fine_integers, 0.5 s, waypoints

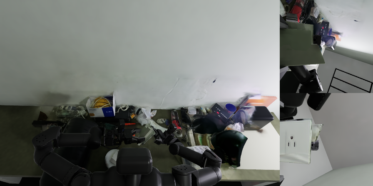R 312 -98 317, -16 74 66, 91 36 -19, 106. L 291 -46 340, 21 -96 -19, -92 -26 29, 65. Camera -118 -17 1206, 67 -1 -74, 1 -100 2
31194,-9830,31694,-6475,-6206,-10366,10632,29053,-4632,33967,16387,-9495,10556,6457

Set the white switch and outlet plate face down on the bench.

32281,-14986,35482,-6440,-6266,-10391,10660,29053,-4630,33977,16386,-9500,10559,2360
